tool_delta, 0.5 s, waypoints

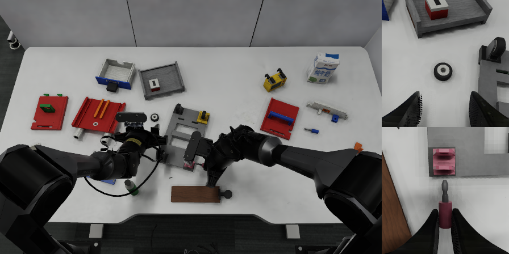R 47 797 258, -25 97 7, 28 0 96, 11. L -124 787 371, 17 65 74, 99 -12 -12, 43. Camera 840, 0 90 43, 100 0 0

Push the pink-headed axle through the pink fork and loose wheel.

R500500500500500500489 L507497519501507515501
